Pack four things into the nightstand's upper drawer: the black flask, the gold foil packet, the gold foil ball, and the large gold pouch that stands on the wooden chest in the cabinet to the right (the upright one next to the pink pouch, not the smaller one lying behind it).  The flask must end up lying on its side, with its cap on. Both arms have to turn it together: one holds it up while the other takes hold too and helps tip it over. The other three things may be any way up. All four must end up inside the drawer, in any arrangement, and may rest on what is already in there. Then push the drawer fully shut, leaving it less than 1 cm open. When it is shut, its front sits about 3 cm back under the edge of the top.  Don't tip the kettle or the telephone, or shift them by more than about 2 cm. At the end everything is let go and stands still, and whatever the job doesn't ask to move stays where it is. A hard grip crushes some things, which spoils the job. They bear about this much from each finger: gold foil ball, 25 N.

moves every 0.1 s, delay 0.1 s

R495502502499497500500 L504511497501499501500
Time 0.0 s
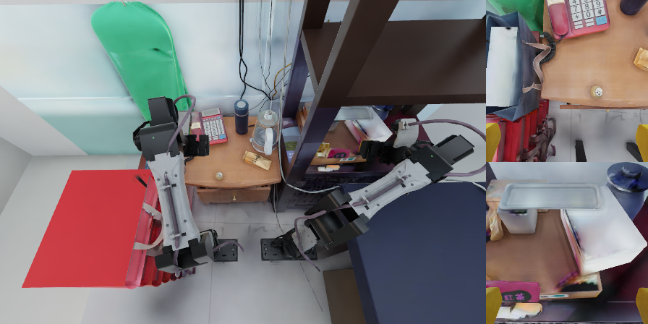C561 R611641346500554584600499501094 L455642343497586551600502503094

R489505503499493500500 L508521495
R483507506499489499494 L513530491502498501492
R479507509499486498494 L515532490503497502492
R476506511500484498500 L514532489503496502493
R474506512501482498495 L513533489503495502489
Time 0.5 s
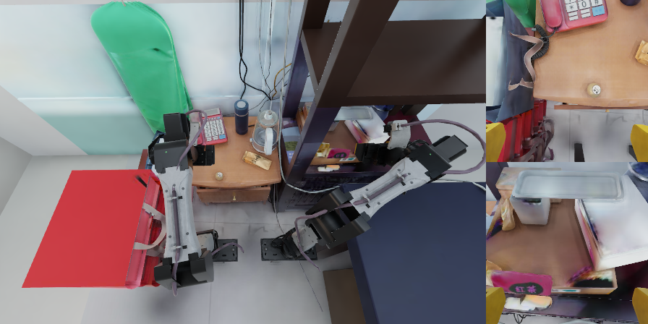C561 R605646347490559580599502511089 L461655341496585553600504502085

R472505513502481498495 L512535490503494502491
R473503513502481497500 L511534490503494502500
R472502513503480497495 L511534491503494502492
R472502513503480497495 L511534491503494503492
R474500513504481497500 L510533491503494503500
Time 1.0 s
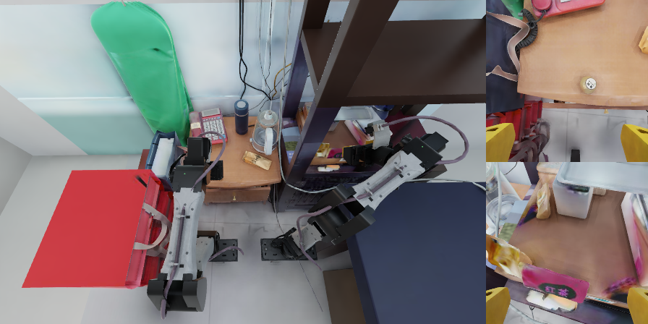C561 R594652350471562573594505532080 L468670337492583556600506504070

R474499514504481496495 L509533491504493503492
R474499514504480497495 L509534491504492502492
R474500513504481497500 L508533492504492502500
R477500512504483497500 L508532492504492502494
R479499511504485498500 L508532493505493503494
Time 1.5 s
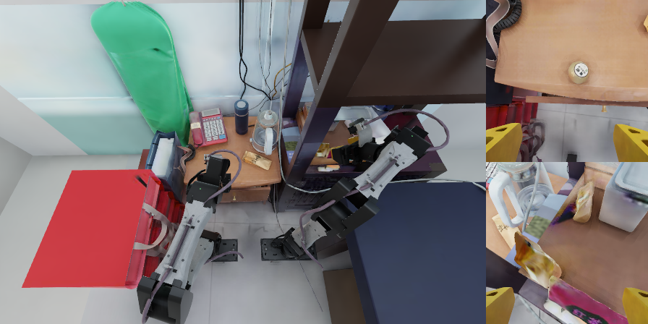C561 R584656353456563563584506553075 L474686333488581557599509507060

R482498510504487498495 L508532492505493503493
R485498510504488498495 L508533492505492503495
R490496508504492498500 L508532493505492502492
R495494507505495499500 L507532493506491502494
R498493505504497499500 L507534493505492503493
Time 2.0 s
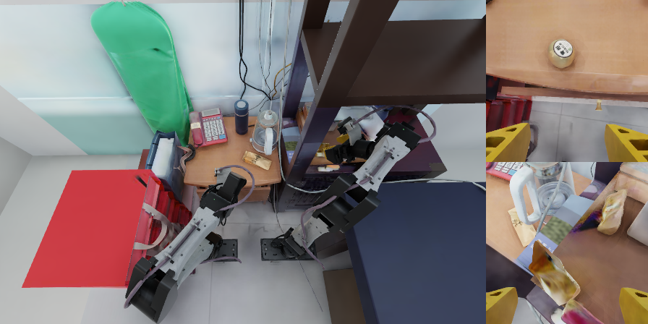C561 R578657355449564558577505563071 L480701329485578561599511510048

R498493505504498499500 L507535493506492504500
R498493505504499500500 L506534495507493504495
R498493505503499500500 L505534496508494505500
R497493504503499500500 L505533497510495506500
R498495503 L504533498510496507500
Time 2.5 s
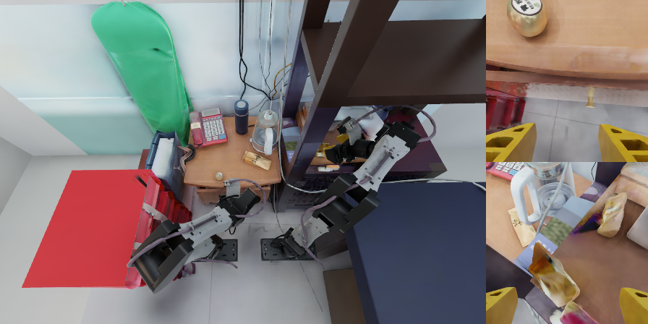C561 R578656355449563558577503564071 L487719326480573565598516512042

R499497501 L502533499511497508500
R499498501 L503532500513498509500
L502532500513499510500
L501531501513500511500
L498529508512500509500
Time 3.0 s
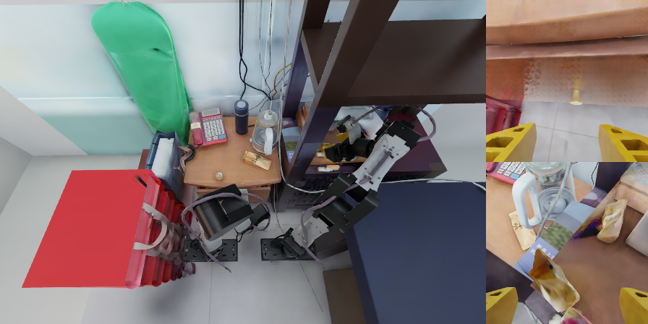C561 R578656356448562559576503564071 L491735326475564573596524512042

L499527516511500506500
L498522521508499505500
L493518522504500507500
L491513521502500507500
L492512519500502508500
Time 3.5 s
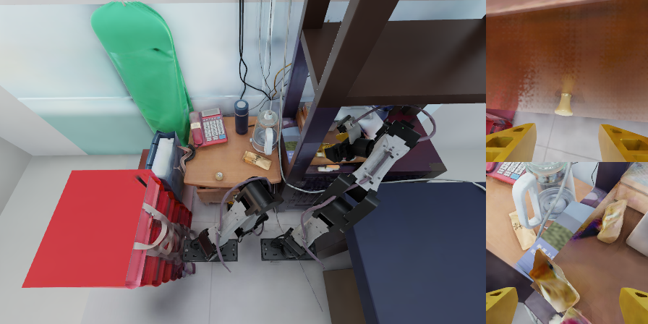C561 R578656356448562559576503565071 L490745333473556579596522517042

L495508512499503507500
L498505506499503506500
L501503503499503504500
L502502503
L502502503500501502492
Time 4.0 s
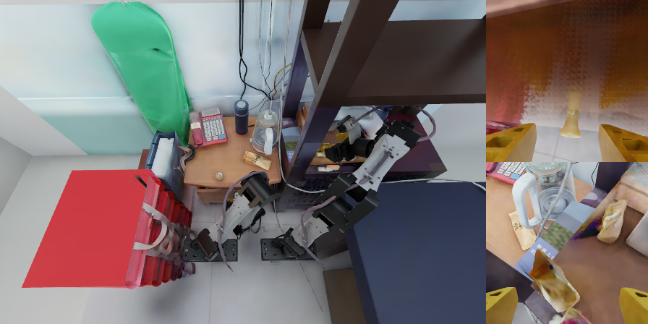C561 R578656356448562559576503565071 L489746335472555579595527515042

L502502503500500501492
L501502502500500501484
L500501501500500501484
L498501500500500501484
L499500500500500500486
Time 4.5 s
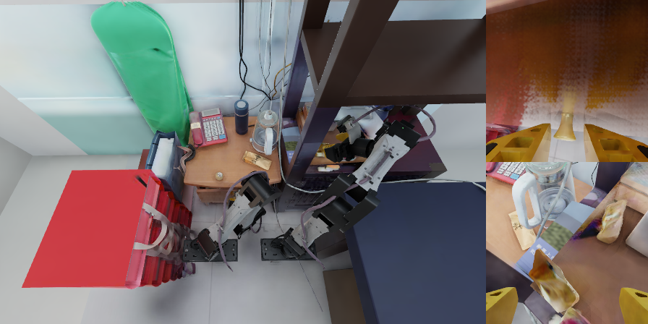C561 R578656356448562559576503565071 L489747335472555579595528514016

L500499501500500500489
L500499500500500500490
L501499501500500499494
L501499500500500499494
L501500493497498497494
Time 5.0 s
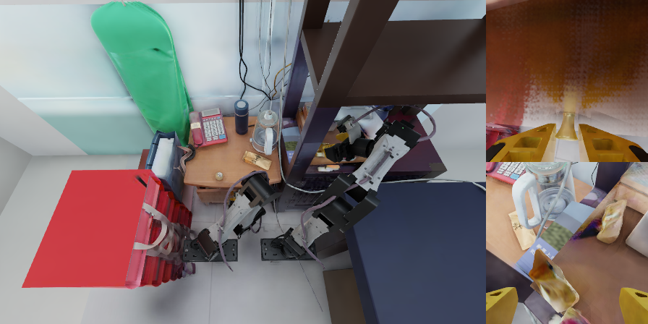C561 R578656356448562559576503565071 L489747335472555579595528514014

L500500485493497494490
L502500473489495488490
L502500463486493483490
L502500456484491480490
L503501454483489478490
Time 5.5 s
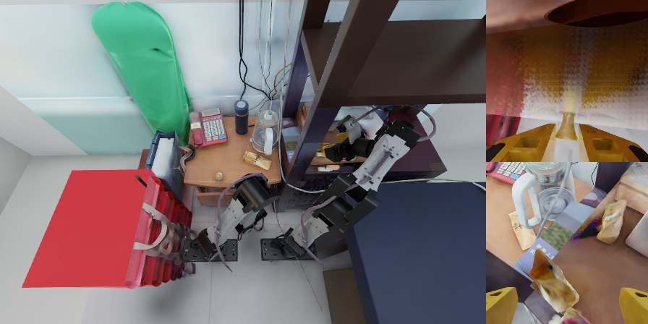C561 R578656356448562559576503565071 L489747327472568568596525514014

L503500462487488479490
L503500469490489481490
L503500480495491486519
L502500487497493490519
L501500492499495493514
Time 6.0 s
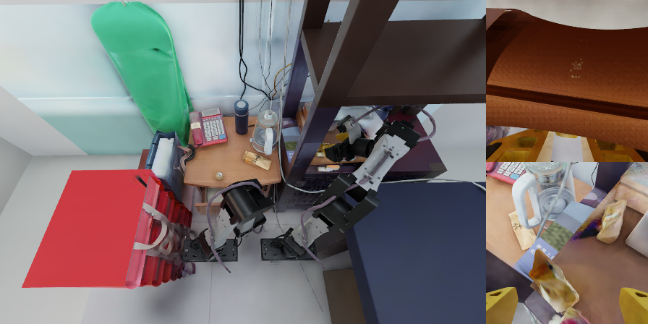C561 R578656356448562559576503565071 L489747317479580556597512520031

L500500494499497496500
L498499494499498498500
L498499495
L499488492
L499478488498500498500
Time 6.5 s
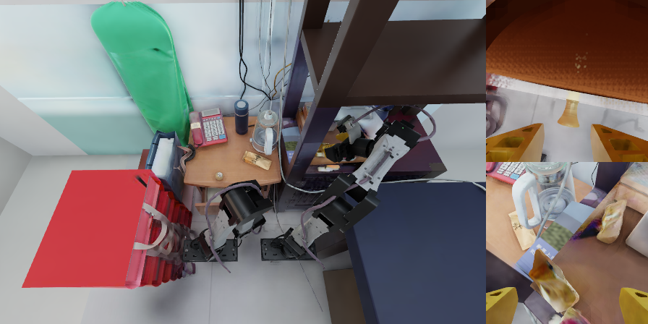C561 R578656356448562559576503565071 L488747315479582553597511521031

L502468495497502493500
L503464501494504490500
L500463503491506491500
L499464503489510493500
L497468508489513494500
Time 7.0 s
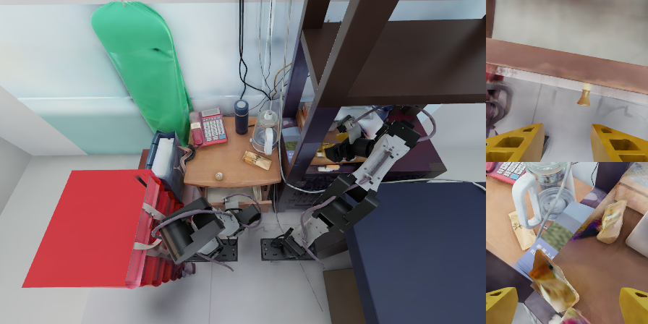C561 R578656356448562559576503565071 L484731313486588546597504522031

L499469516492515494500
L505477517496515495500
L503482518498516498492
L498486518498514499492
L495485519499512500500
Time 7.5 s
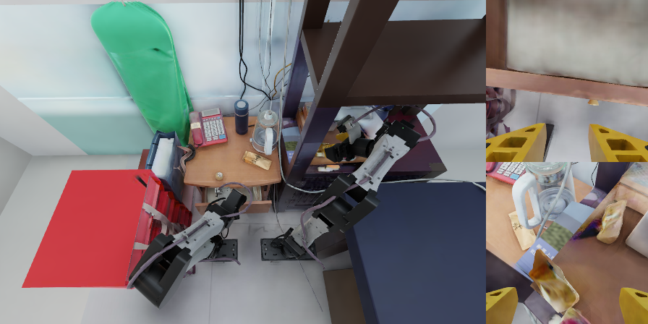C561 R578656356448562559576503565071 L480724316493592540599501515024

L497486517500512500500
L499486517501511499500
L500487516502510499500
L500487515502509499500
L501487515502508499500
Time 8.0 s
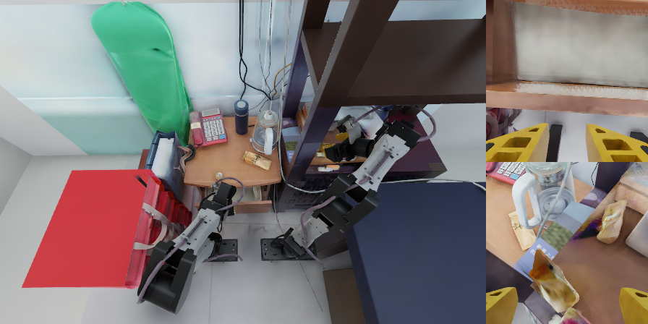C561 R578656356448562559576503564071 L477723319496592538600501508024

L500487516502507499500
L499487516502506499500
L500489514502506500500
L502490512502505500500
L503491510502504500500
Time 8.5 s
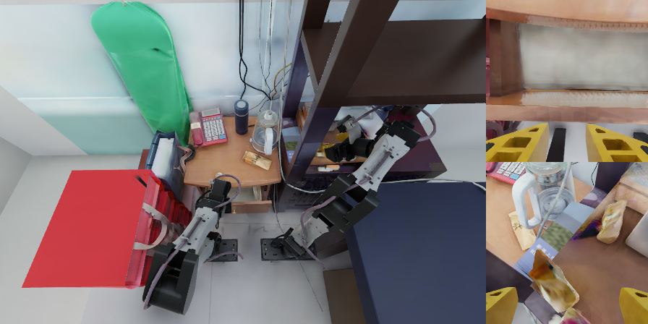C561 R578656356448562559576503564071 L475721322497592539600501504024

L503491510502503499500
L503491510502503499500
L503491510502502499500
L502493508
L501497504
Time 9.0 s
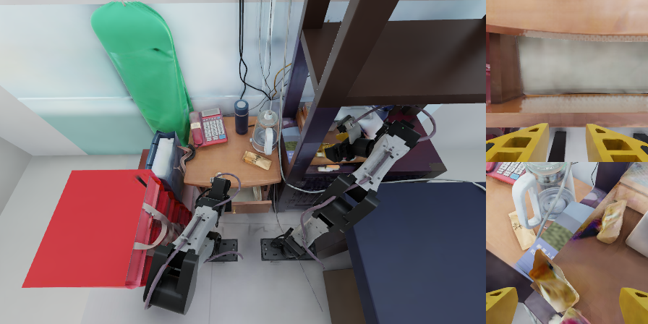C561 R578656356448562559576503564071 L476719324499591541600501502024

hold
hold
hold
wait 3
R498504502499495498500 L489503504501499500500
R495509505497489496500 L478506507502497500500
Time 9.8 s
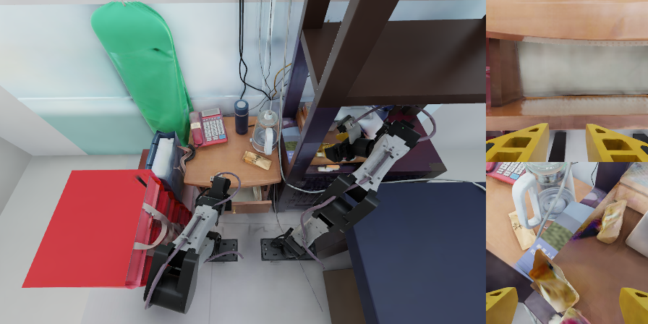C561 R577655356448563558575501566071 L473718326498591542600500504024

R495515506496484493494 L470510508503497501500
R499524506495481491494 L467516504501499501500
R500529504494483492488 L474526498499501501500
R498528503493484493490 L483532495497503500500
R493530502491489497495 L496536493495505499500
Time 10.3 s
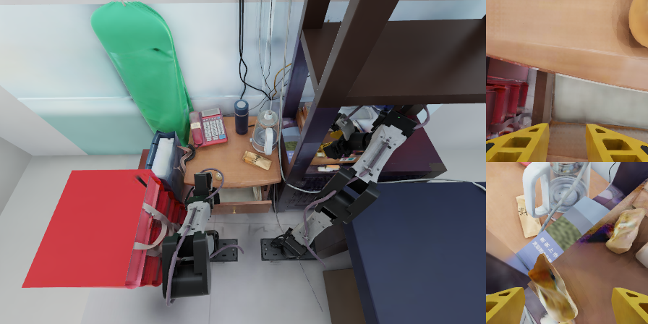C561 R574658358445570546562497578056 L461722333493587548599501512024

R489534502489492500500 L502537493495504499500
R488534501488495502500 L505536491494504499500
R487535500487496503500 L504535489494502499500
R492529500489498504500 L505526475491502499500
R497524499491500504500 L506518460486503499500
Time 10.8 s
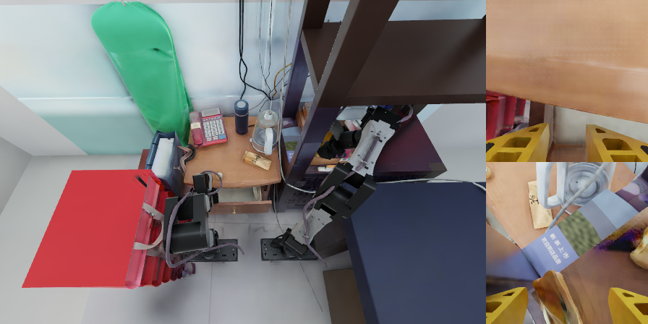C561 R569664359444575536554501584055 L460732336495588547600501509024

R500517507495501503494 L507511451483503499500
R500514515497500502494 L506507449483503499500
R498513519497500503488 L506511442478502498500
R498512522497501503490 L506514437475502498500
R498511521496501504500 L507514435473502498500
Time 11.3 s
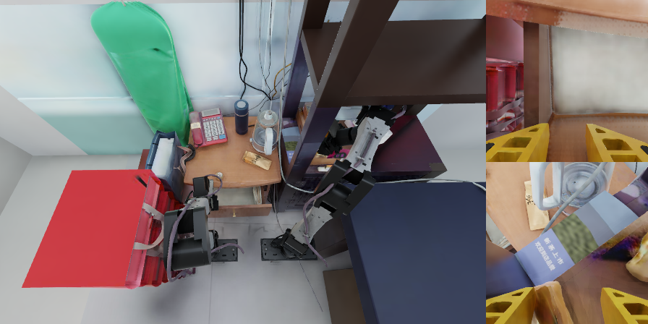C561 R568664364445576536554499584041 L461731323497595530600502505024

R497511519496501504500 L507513435473503499500
R501511508496502504500 L507512443477503499500
R505511498495503504500 L506511450480503499500
R506510497496503504494 L504510463486502500500
R504510498496502504494 L503509471490502500500
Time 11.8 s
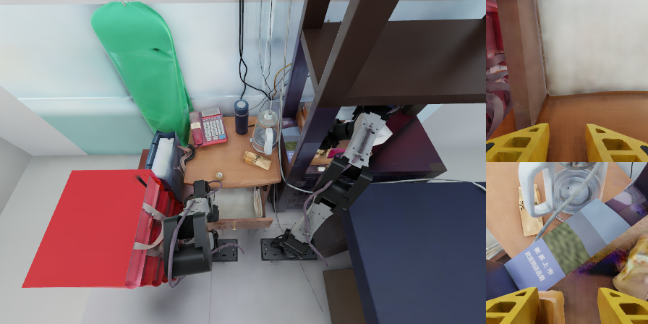C561 R567664368445576536555500584037 L463732309499600508600501503024

R504510498496502504488 L503508475491502500500
R504510498497502504488 L503508475491502500500
R504510498497502504488 L503508475492502500500
R504510498496502504488 L503508475492502500500
R503510498497501504489 L502508477492502500500
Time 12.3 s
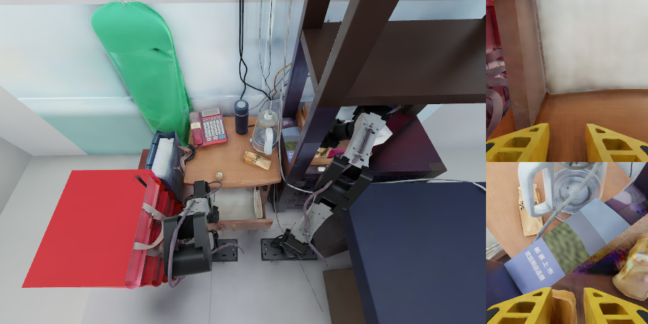C561 R568664367445575536555500583015 L463732308499600507600501503024

R502510499497501503491 L502508479493502500500
R501510499497500502493 L503508479493502500500
R501509499497500501495 L503507479494502500500
R501509499497500501495 L503507479494502500500
R501509499497500500500 L503508479493502500500
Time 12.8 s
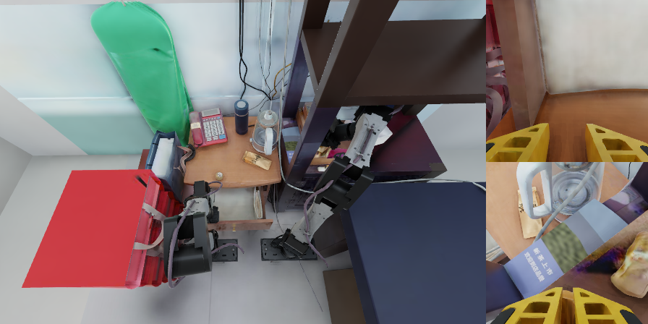C561 R568664368444574537556501583006 L463732308499600507600501503024

R501509499497500500500 L503508479493502500500
R500508499497500500504 L502506482494501499500
R500506499 L502506483495501499500
R499505499 L503498490497503499500
R499505499 L504489499499504500500
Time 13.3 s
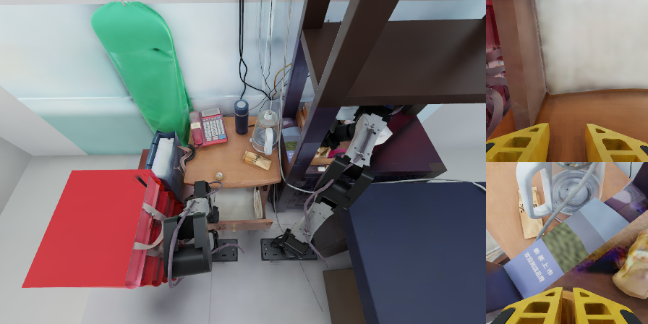C561 R568665368443574536556503583006 L463732308499600507600501503024

R499505500 L506482505500508500500
R498504500 L506476515502510499500
R501499501502503503500 L506471526505514499505
R504493502506507506500 L507466536509518498505
R502487507511509511500 L508462546513522498510
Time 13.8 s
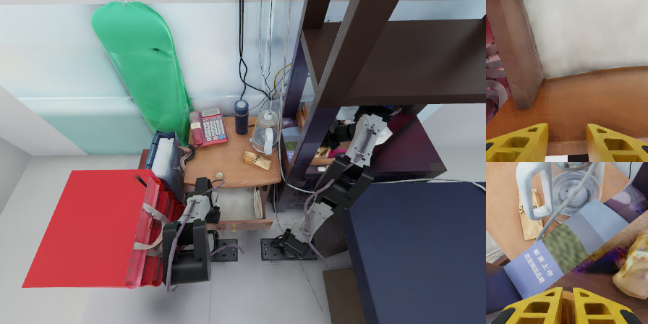C561 R568665368441570540558503581005 L465725307500600500599500489028

R500481512514509513500 L509459551514523497508
R499475513517510514500 L510458550514524496511
R498469513518511515500 L510459548513525496507
R502462503514515514500 L512462547513525495508
R505457495509518513500 L514464547513526494506
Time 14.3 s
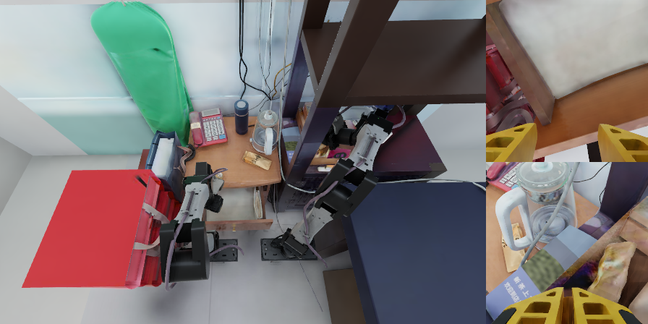C561 R572663374439550562572501570004 L468712321505600507590498457045

R507452490507520513500 L517468548513526492506
R508446488507521512500 L519472548513526490500
R508441486508522513500 L521477547512526488500
R508439484508522514500 L523480546512525487500
R508440481507523514500 L523481547512524486500
